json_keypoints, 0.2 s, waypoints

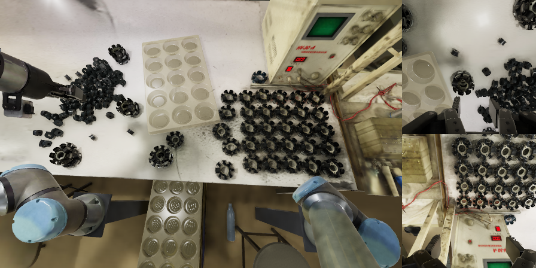R 379 -533 425, 50 1 -87, -2 100 -1, 87. L 361 422 310, 33 1 -95, 3 100 2, 43. Camera 83 -1 745, 37 3 -93, 6 -100 -1
{"right": {"points": [318.5, -534.1, 529.0, 379.9, -587.0, 425.5, 377.3, -479.7, 424.7]}, "left": {"points": [322.0, 420.5, 423.1, 362.2, 453.0, 310.3, 360.1, 390.2, 309.0]}}

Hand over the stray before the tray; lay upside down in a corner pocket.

{"left": {"points": [315.1, 330.0, 345.6, 348.1, 362.3, 230.3, 344.2, 299.0, 228.9]}}
